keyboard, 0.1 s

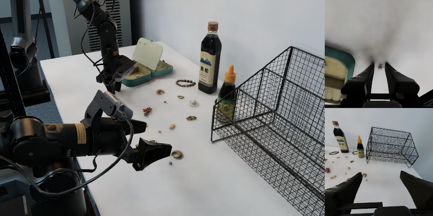R -21 357 459, 86 30 42, 47 -13 -87, 100. L -168 494 909, 0 100 1, -50 1 -87, 26. Camera 507, 0 53 85, 100 0 0

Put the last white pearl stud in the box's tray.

L> r1 x8
